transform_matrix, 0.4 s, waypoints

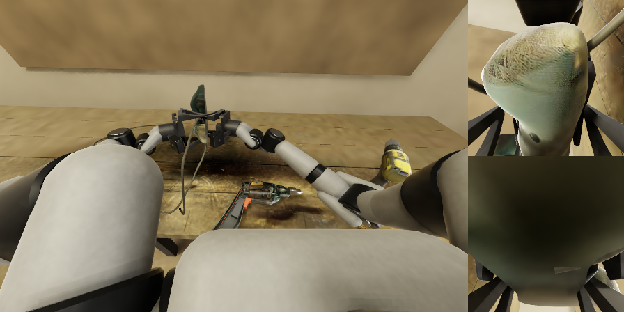R 528 166 217, 31 95 -8, 19 2 98, 57. L 497 163 227, 33 -94 -4, -18 -2 -98, 81. Base. Camera 62 61 535, 69 -1 -72, 0 -100 1
right matrix: -0.931 0.191 0.311 0.528 0.320 0.017 0.947 0.166 0.176 0.981 -0.077 0.217; gripper: 0.057
left matrix: -0.927 -0.179 0.331 0.497 -0.333 -0.016 -0.943 0.163 0.174 -0.984 -0.045 0.227; gripper: 0.081
base: 0.000 0.000 0.000

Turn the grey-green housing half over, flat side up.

right matrix: -0.924 0.206 0.324 0.530 0.339 0.042 0.940 0.166 0.180 0.978 -0.108 0.212; gripper: 0.016
left matrix: -0.926 -0.179 0.332 0.484 -0.334 -0.023 -0.942 0.207 0.176 -0.984 -0.038 0.236
